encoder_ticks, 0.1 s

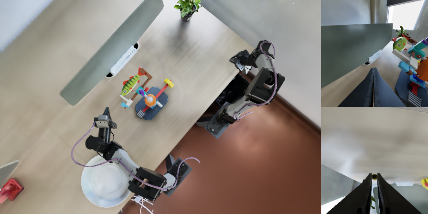R joints -74 107 63 -38 -32 102, 181 -525 54, 54 4 -84, -10 99 -2, 11. L joints 11 110 65 27 61 15, 494 164 216, 61 -78 -14, -78 -62 0, 0. Camera 240 50 1176, 7 -7 -100, -75 -66 0
1206,3269,2762,1616,1686,3212,11,2168,3299,2791,2356,2745,2224,0

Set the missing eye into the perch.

1207,3265,2765,1614,1687,3210,0,2168,3299,2791,2356,2745,2224,0
